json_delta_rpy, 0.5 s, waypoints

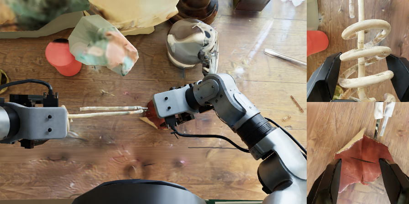R 248 -35 14, -19 58 -79, 95 30 -1, 45. L 206 189 132, 20 -31 -93, -98 -4 -20, 55. Camera 129 18 689, 21 -5 -98, 4 -100 6

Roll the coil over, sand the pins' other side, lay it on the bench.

{"right": {"position": {"x": -2.0, "y": -1.9, "z": -2.9}, "rotation": {"roll": -0.9, "pitch": 1.2, "yaw": -0.4}, "grip": 0.54}, "left": {"position": {"x": -7.2, "y": -3.4, "z": -10.0}, "rotation": {"roll": -0.9, "pitch": 0.4, "yaw": -1.3}, "grip": 0.54}}
